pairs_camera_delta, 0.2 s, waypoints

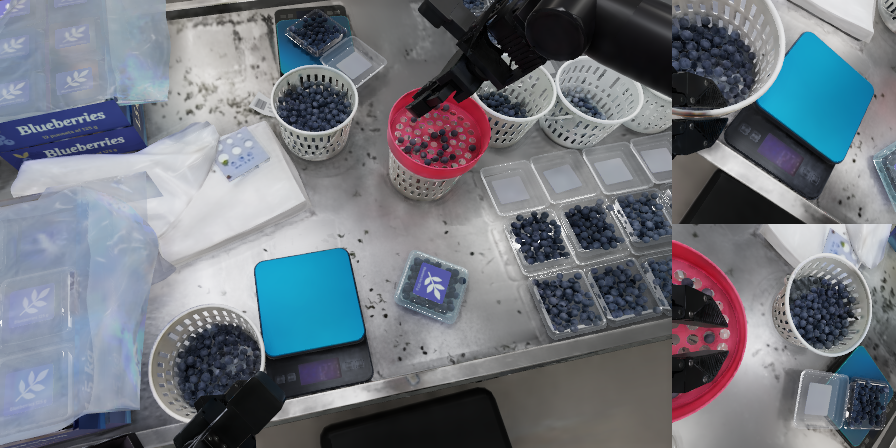R 152 -224 815, -39 14 91, 55 -75 35, 24. L -133 264 675, 13 -4 99, 72 69 -7, 10. Camera 826, 1 -41 -91

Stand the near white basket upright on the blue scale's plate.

R: position x=-1 y=+6 z=+13 rotation rx=+0.5 ry=-0.3 rz=-0.3 grip=-1 | L: position x=+2 y=-2 z=-4 rotation rx=-1.5 ry=-4.3 rz=+2.5 grip=-9
